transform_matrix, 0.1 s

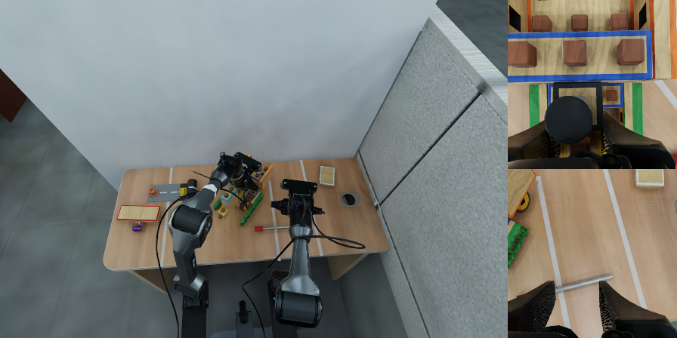R 230 -200 167, 39 -8 -92, -20 -98 0, 42. L 373 -24 96, 19 -17 -97, -58 -82 3, 31. Camera -173 -37 1026, 56 -3 -83, -4 -100 0
right matrix: 0.899 -0.204 0.387 0.230 -0.187 -0.979 -0.082 -0.200 0.396 0.001 -0.918 0.167; gripper: 0.042
left matrix: 0.793 -0.577 0.194 0.373 -0.552 -0.816 -0.172 -0.024 0.258 0.030 -0.966 0.096; gripper: 0.031

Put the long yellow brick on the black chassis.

right matrix: 0.900 -0.205 0.384 0.237 -0.188 -0.979 -0.080 -0.208 0.392 0.000 -0.920 0.164; gripper: 0.082
left gripper: 0.044
